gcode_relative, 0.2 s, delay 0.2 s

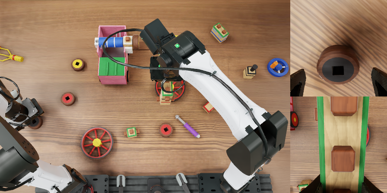R 329 -42 205, 23 1 -97, 0 -100 -1, 31. L 229 436 39, 0 1 -100, 63 -78 0, 75. Camera 20 23 905, 32 0 -95, -2 -100 -1

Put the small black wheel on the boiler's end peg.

T1 G91 G1 X0.0 Y0.0 Z0.0 A0.0 B0.0 C0.0 S0.0
T2 G91 G1 X-0.1 Y-0.2 Z-5.6 A0.0 B0.0 C0.0 S75.7
